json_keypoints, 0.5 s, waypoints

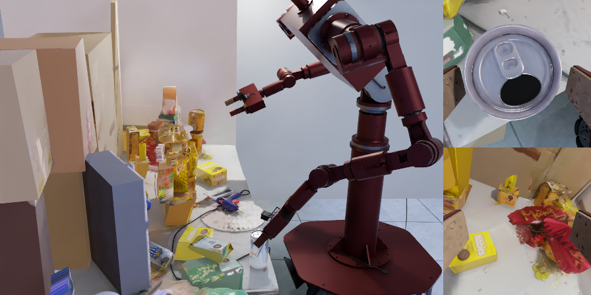R 270 -417 313, 92 1 -40, 15 -94 31, 74. L 259 353 106, 51 -28 -81, -49 -87 -1, 74. Camera 537 1776 934, -10 -93 -34, -99 10 0
{"right": {"points": [160.3, -418.9, 360.3, 263.3, -373.1, 297.8, 277.5, -461.2, 327.3]}, "left": {"points": [197.4, 386.5, 203.4, 235.5, 312.5, 105.0, 281.6, 394.4, 106.2]}}

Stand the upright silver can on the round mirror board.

{"left": {"points": [204.2, 378.8, 188.0, 255.4, 329.6, 89.6, 273.0, 360.5, 89.7]}}
